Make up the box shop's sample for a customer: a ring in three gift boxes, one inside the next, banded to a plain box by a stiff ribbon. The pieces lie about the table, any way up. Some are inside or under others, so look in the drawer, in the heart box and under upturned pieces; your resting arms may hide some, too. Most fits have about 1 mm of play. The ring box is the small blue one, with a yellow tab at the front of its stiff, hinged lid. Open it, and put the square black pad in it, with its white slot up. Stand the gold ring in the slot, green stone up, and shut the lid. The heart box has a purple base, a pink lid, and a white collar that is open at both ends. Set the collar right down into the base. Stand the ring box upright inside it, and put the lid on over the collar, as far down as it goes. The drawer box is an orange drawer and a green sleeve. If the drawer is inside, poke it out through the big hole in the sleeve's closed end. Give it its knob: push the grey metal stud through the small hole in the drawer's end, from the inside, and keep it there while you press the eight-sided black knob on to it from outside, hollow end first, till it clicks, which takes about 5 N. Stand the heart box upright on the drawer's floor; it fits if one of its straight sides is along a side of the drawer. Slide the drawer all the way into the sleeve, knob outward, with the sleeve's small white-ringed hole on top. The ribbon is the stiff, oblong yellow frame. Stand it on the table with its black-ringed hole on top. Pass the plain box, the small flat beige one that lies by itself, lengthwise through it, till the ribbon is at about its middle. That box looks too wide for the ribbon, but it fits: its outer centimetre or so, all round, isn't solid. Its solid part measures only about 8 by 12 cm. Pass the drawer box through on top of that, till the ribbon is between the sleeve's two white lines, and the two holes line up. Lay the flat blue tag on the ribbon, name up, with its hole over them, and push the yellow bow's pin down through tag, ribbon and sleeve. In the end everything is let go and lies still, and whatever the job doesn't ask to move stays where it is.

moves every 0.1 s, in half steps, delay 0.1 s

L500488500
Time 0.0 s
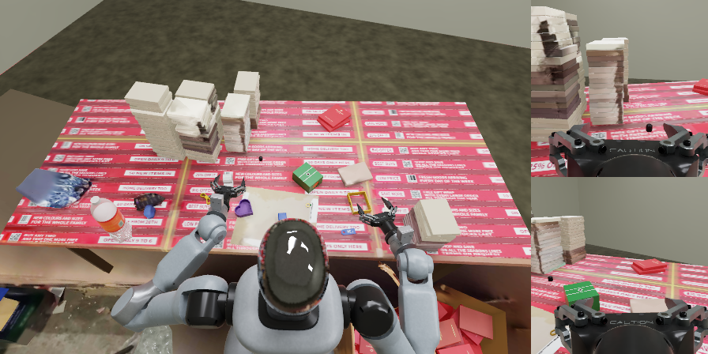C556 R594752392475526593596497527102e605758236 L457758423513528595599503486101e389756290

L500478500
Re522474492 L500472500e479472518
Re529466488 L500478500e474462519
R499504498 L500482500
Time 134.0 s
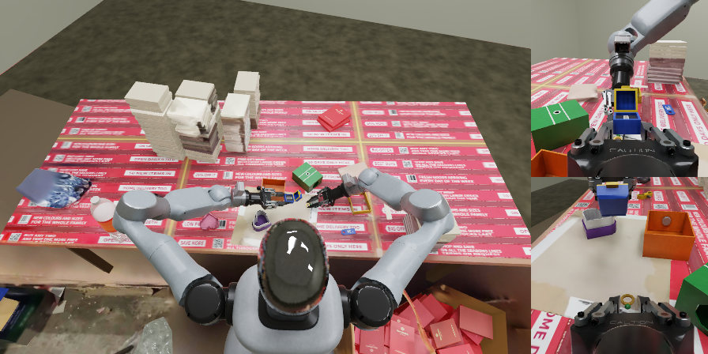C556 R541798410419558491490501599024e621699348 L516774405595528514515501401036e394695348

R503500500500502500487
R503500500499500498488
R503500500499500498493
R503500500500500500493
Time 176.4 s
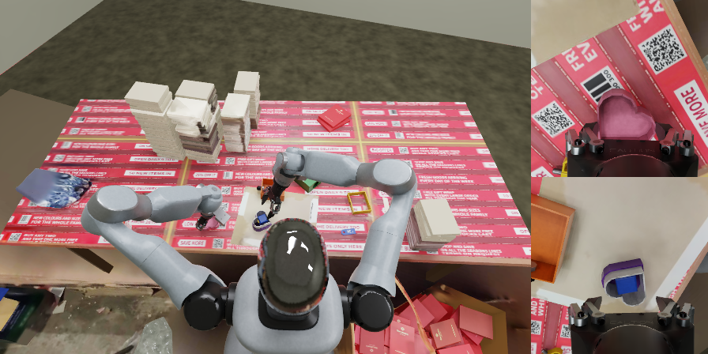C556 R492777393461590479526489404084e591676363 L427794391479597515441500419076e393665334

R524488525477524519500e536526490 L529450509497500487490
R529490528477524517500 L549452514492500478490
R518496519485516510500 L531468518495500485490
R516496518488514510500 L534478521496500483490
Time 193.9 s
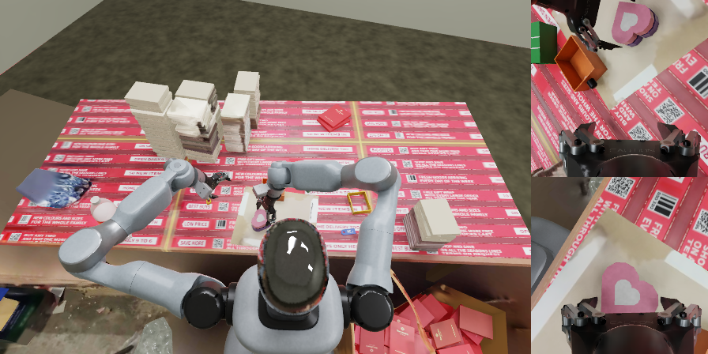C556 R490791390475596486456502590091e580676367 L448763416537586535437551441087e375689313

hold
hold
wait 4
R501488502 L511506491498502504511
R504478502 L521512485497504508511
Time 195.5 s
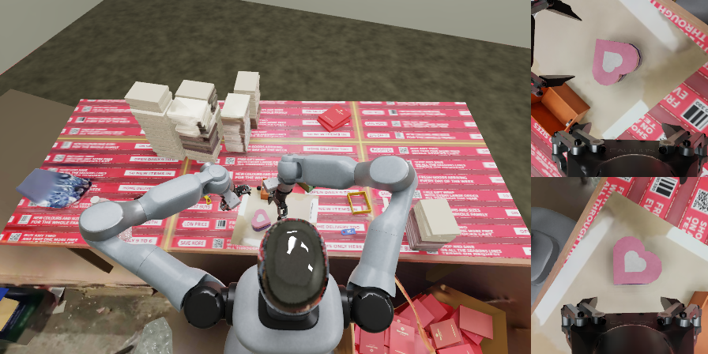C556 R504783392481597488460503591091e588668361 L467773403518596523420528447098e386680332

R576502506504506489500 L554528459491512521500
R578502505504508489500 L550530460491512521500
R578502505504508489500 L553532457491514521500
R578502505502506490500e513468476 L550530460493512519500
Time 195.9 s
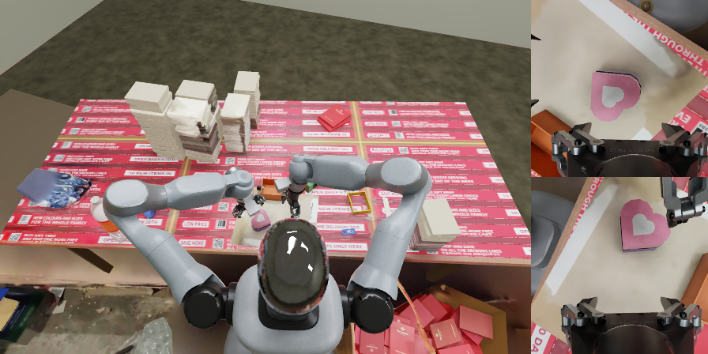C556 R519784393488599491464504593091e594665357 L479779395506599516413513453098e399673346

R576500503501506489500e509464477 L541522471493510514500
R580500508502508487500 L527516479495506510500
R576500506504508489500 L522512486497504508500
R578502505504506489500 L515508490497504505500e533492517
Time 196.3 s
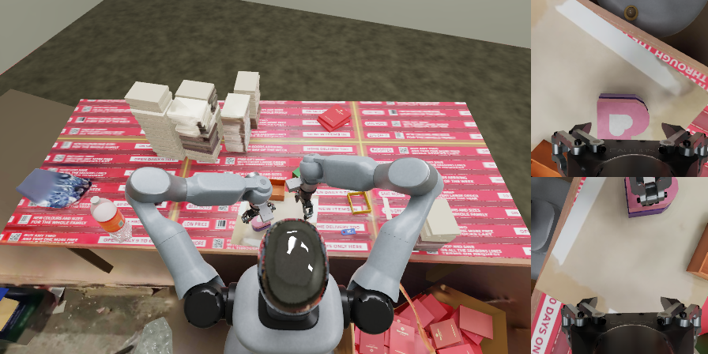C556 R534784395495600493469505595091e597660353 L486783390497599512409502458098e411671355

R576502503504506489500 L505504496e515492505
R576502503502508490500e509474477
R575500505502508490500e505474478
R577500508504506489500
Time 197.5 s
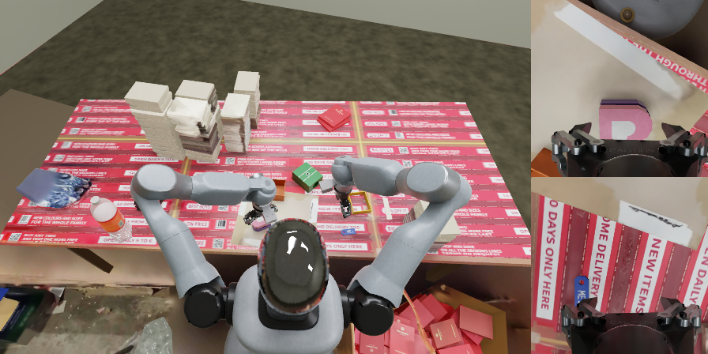C556 R579785398516599498482505598091e604652342 L487784389496599511409501459098e414670357

R562500505503506492500
R551498504503506495500
R539500503502504496500e495490494
R534500503502504496500e489488499
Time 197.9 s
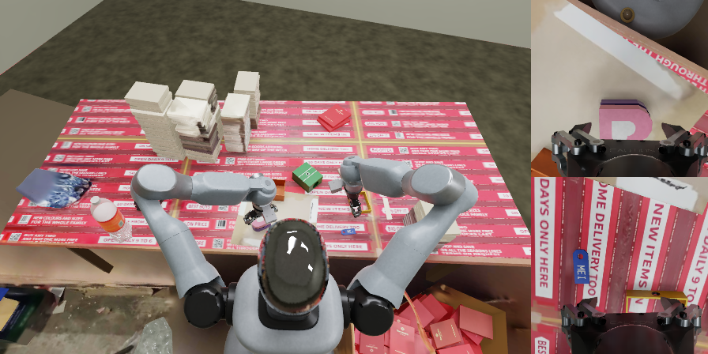C556 R590785398521598499486504599091e606652341 L487784389496599511409501459098e414670357

R522498505
R518498503
R517498504500502497500
R520500502
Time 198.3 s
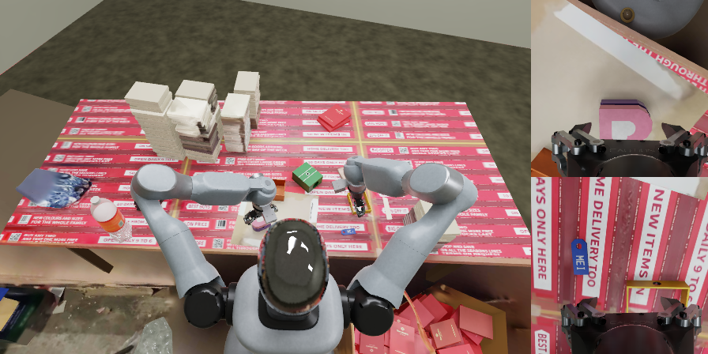C556 R594785399523597499488504599091e605650340 L487784389496599511409501459098e414670357

R520500502502502496500
R518500500
R517500501
R513500500e490490501
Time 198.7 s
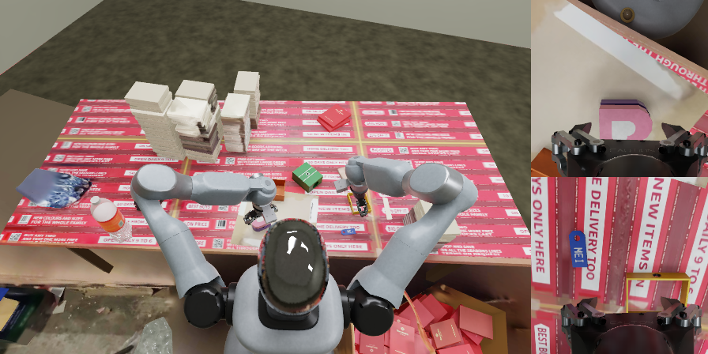C556 R597785399525597499489504599091e605650340 L487784389496599511409501459098e414670357

R508500501e487490500
R504498502
hold
hold
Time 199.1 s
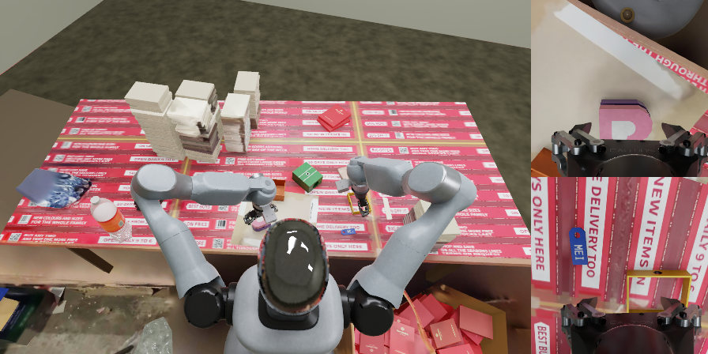C556 R598786399525597499489504599091e604649340 L487784389496599511409501459098e414670357

L501514502
L500526503
L496530501
L496522501
L498518501
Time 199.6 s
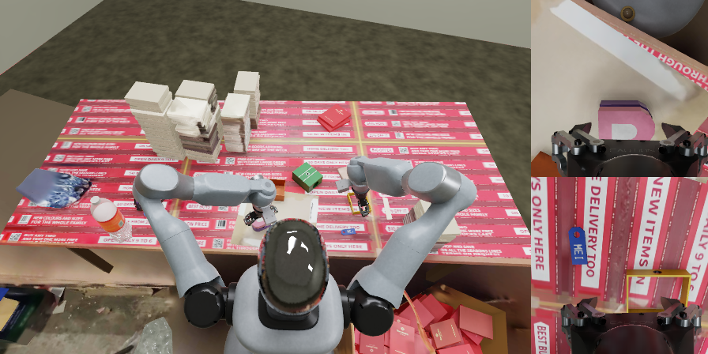C556 R598786399525597499489503599091e603649340 L487788390496599511409501460098e415672358

L500512500
L498512501
L498514501
L497518500
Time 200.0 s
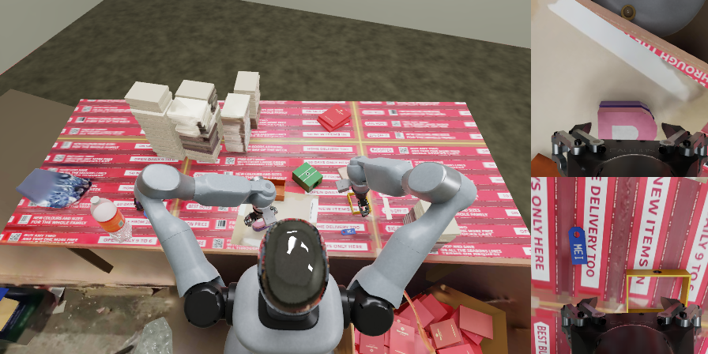C556 R598785399525597499489503599091e603649340 L487790390496599511409501460098e416673359

L500516500
L500510500
L500504500
hold
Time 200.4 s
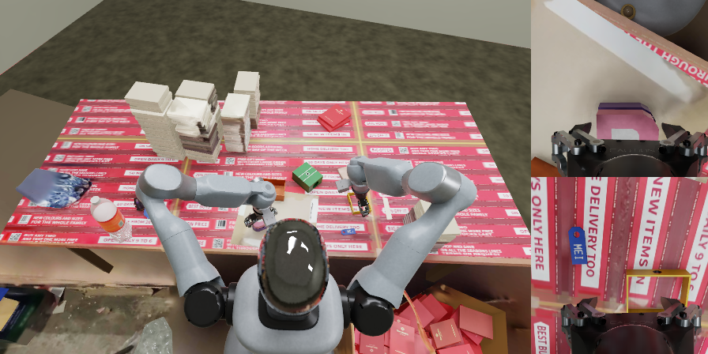C556 R598785399525597499489503599091e603649340 L487792390496599511409501459098e416674360

hold
L499502498500498500460
L499502498500498500460
L499500498500500500460
L499500498500500500460
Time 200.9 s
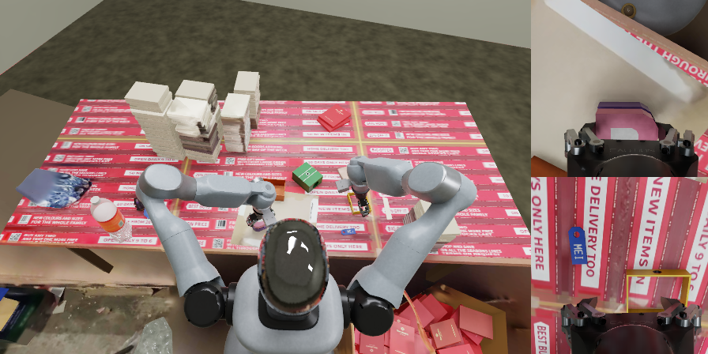C556 R598785399525597499489503599091e603649340 L487792390496599511409501459078e416674360

L499500498500500500460
L499500498500500500460
L499500498
L499500498
L499500498
L499502498
L500492500
L500482500
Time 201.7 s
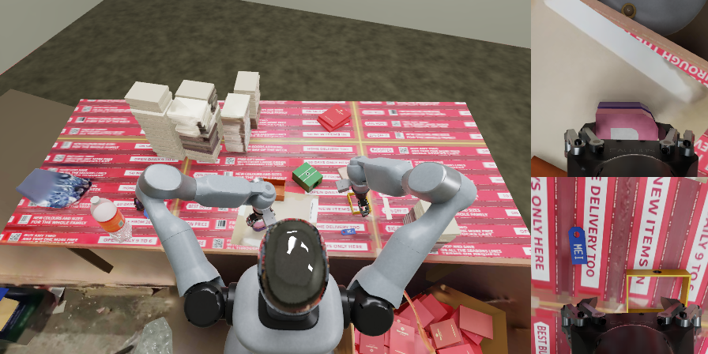C556 R598785399525597499489503599091e603649340 L487792390496599511409501459078e416674360

L503456510500504500490
L511436522502508499490
L521432553507518499490
L528440573507526499490
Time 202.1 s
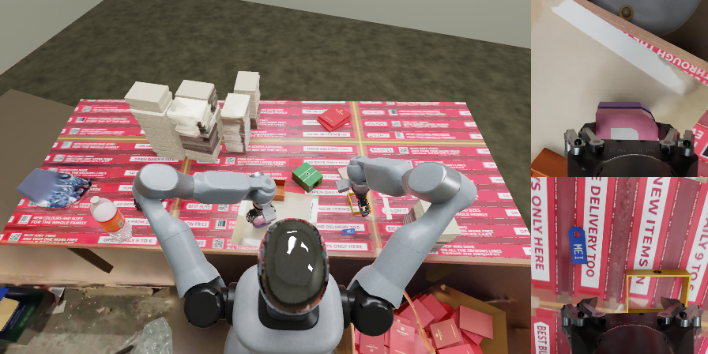C556 R598785399525597499489503599091e603649340 L489782394496599512406501466078e417670358

L529454580506526500490e534472506
L528464579507524502490e536476509
L522474566507520502490
L522480566507520499490
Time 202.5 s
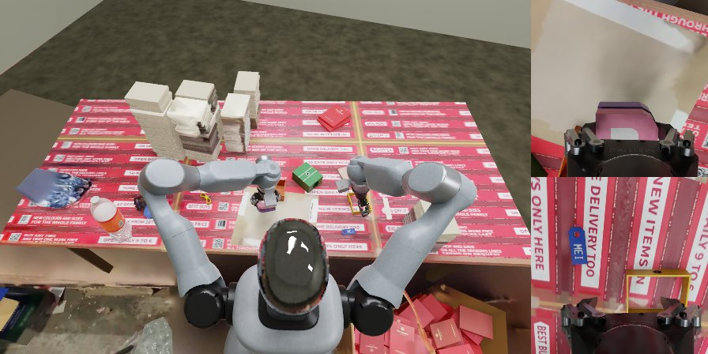C556 R598785399525597499489503599091e603649340 L494776406498599515402500482078e421666359

L527480572506524498490
L525484563504520499490
L522490557506518500490e530494511
L522496550506518500490e530496511
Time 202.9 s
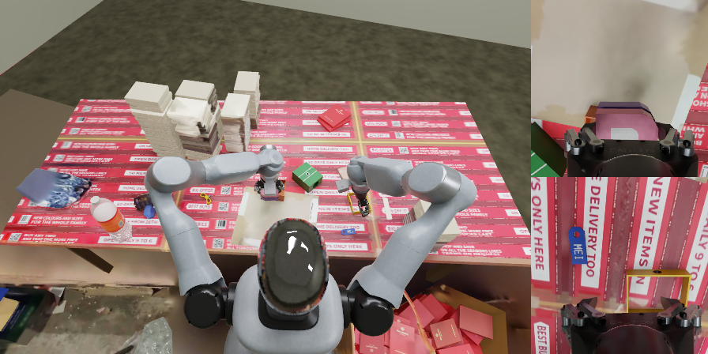C556 R598785399525597499489503599091e603649340 L499773418501598519400501498078e425666361

L515496545504514502490
L512496539503512500490
L509498523502506499490
L506504516502504499490
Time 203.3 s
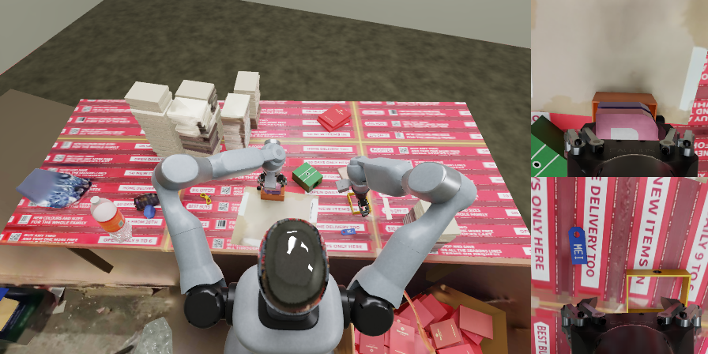C556 R598785399525597499489503599091e603649340 L502772425502598521400500508078e430666363

L509508513
L508512512500504500490
L508510512500506500490
L505508512
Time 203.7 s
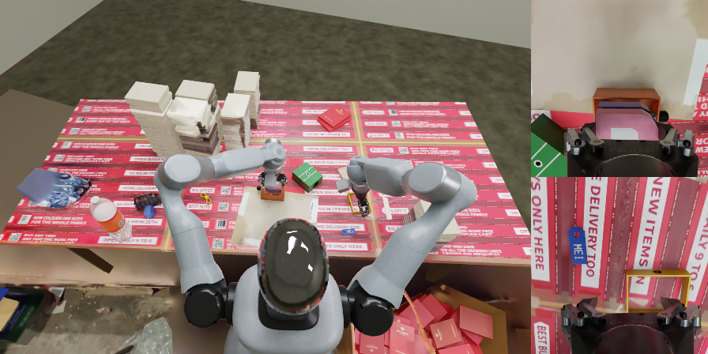C556 R598785399525597499489503599091e603649340 L503775428503598521401501511078e431668364

L504508507
L503510503
L503510500
L501506502
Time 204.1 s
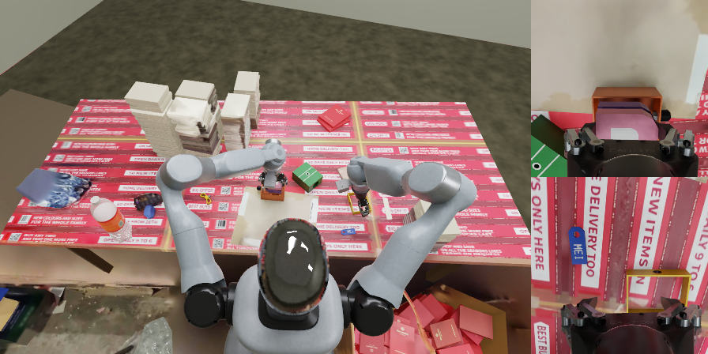C556 R598785399525597499489503599091e603649340 L503776428503598521401501511078e431669365

L504500502
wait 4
L503500503503500500490
L501502504
L501508502
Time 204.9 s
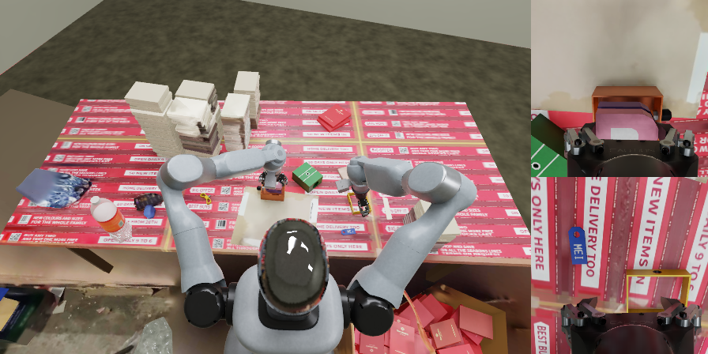C556 R598785399525597499489503599091e603649340 L503777429503598522401501511078e432670365

L500512500
L500512500
L500510500
L499506496
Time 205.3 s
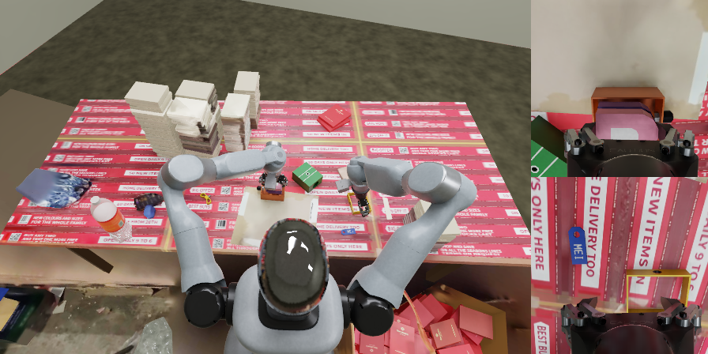C556 R598785399525597499489503599091e603649340 L504779429503598522401501512078e432670365

L498504491
L498504491
L496506495e490510501
L497508500e493514504
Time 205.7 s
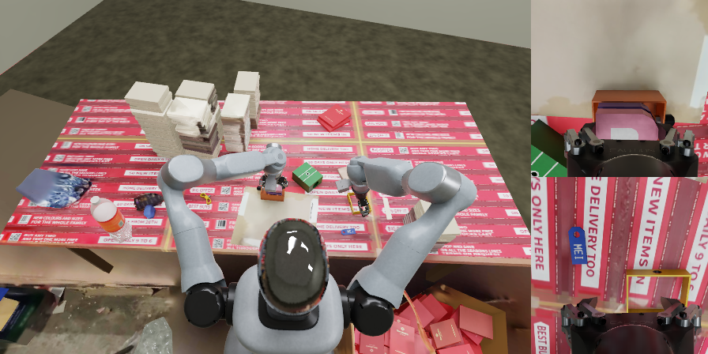C556 R598785399525597499489503599091e603649340 L503780428503597522401500512078e431671366

L499510498497498500490
L500504500
hold
hold
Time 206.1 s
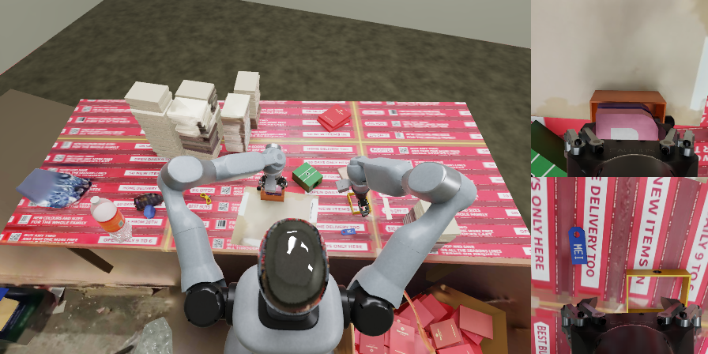C556 R598785399525597499489503599091e603649340 L503781428503598521401501511078e431673366

hold
hold
L501510502488502502490
L501518504479502503490
L499522511487498500490
